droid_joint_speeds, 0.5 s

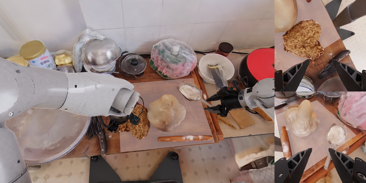R joints -126 1 106 -89 47 10 56, 377 -378 98, 27 53 -81, 86 -51 -5, 51. L joints 143 84 -130 -108 -57 30 -42, 337 54 105, 2 13 -99, -84 54 6, 66. Camera 95 -7 781, 50 -5 -87, -10 -100 0

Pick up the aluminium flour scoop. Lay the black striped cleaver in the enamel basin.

[-0.12, -0.77, 0.47, -0.26, -0.35, 0.54, -0.31, 0.43, -0.09, -0.08, 0.43, -0.74, 0.79, 0.15, 0.61, 0.19]
